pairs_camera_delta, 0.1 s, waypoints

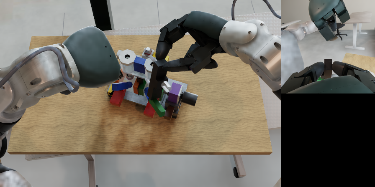R 39 -53 539, -83 56 2, -45 -69 57, 13, tips -25 69 122, -23 89 119, -53 37 50. L -96 -11 517, -34 40 85, 87 -21 44, 35, tips 19 59 120, 22 102 118, 49 35 47. Camera 803, -3 -46 -89

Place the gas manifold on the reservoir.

R: position x=-6 y=+8 z=+3 rotation rx=-3.2 ry=-3.8 rz=+2.6 grip=-13 middle middle_x=+0 middle_y=+0 middle_z=+0 | L: position x=+41 y=+0 z=-5 rotation rx=+6.4 ry=-5.4 rz=+15.5 grip=-4 thumb thumb_x=+0 thumb_y=-1 thumb_z=+0 index index_x=+0 index_y=+0 index_z=+0 middle middle_x=+0 middle_y=+0 middle_z=+0
